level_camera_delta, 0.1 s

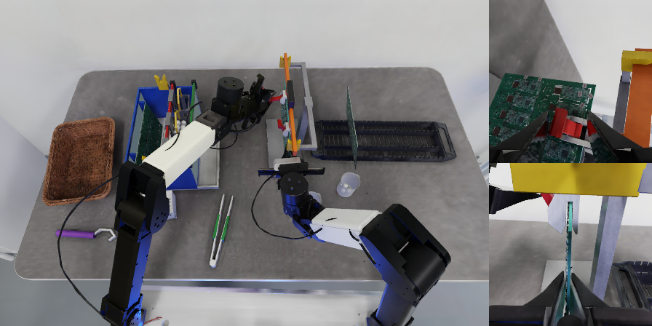R 104 729 433, -1 17 99, 100 0 1, 2. L 60 676 574, 67 39 63, 29 -92 27, 31. Camera 870, -2 88 48, 100 2 0

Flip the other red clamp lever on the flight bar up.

R500499500500500500498 L505470501501500498501
